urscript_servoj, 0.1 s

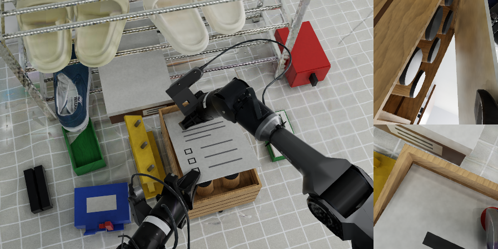R joints 28 120 -106 0 53 -1, 466 -43 134, 42 21 -89, 48 -88 2, 0. L joints -50 79 -35 -10 -25 -99, 283 8 195, 69 -67 -28, 39 2 92, 3. Camera 19 79 997, 43 -10 -90, -22 -98 0
servoj([0.4868, 2.1005, -1.8498, 0.0072, 0.9279, -0.0095]) # right
rq_move(255) # right
servoj([-0.8682, 1.3732, -0.6027, -0.1659, -0.4295, -1.7256]) # left
rq_move(247) # left

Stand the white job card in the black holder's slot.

servoj([0.4813, 2.0903, -1.8840, 0.0090, 0.9667, -0.0167]) # right
servoj([-0.8677, 1.3732, -0.6029, -0.1647, -0.4296, -1.7275]) # left
rq_move(255) # left
